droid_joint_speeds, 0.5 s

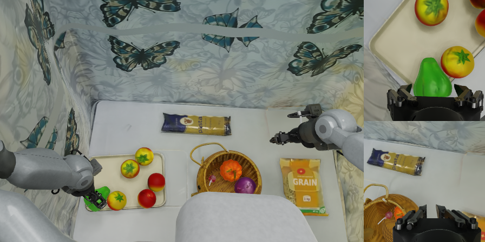R joints 70 28 -125 103 124 -40 6, 484 -282 217, 24 29 -93, 29 -93 -21, 22. L joints -58 -43 146 -113 -97 25 -7, 288 342 66, 1 -1 -100, -66 -75 0, 89. Camera 18 34 1287, 44 1 -90, 5 -100 2

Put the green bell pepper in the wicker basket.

[0.00, 0.00, 0.00, 0.00, 0.00, 0.00, 0.00, 0.76, 0.14, -0.05, -0.03, 0.07, -0.02, -0.08, -0.02, 0.47]
